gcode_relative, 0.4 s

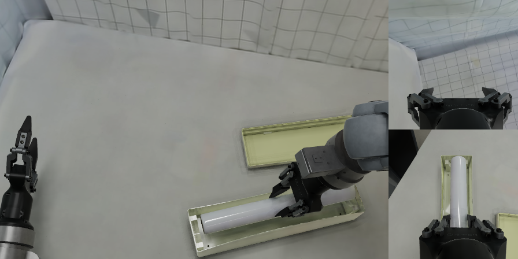R 322 -146 89, -16 35 -92, 92 40 -1, 34. L 356 312 197, 99 14 0, 3 -20 98, 101. Camera 67 -35 990, 39 7 -92, 18 -98 0

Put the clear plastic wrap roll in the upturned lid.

T1 G91 G1 X52.5 Y-22.6 Z22.2 A0.0 B0.1 C-1.0 S0.0
T2 G91 G1 X0.0 Y0.0 Z0.0 A0.0 B0.0 C0.0 S101.8
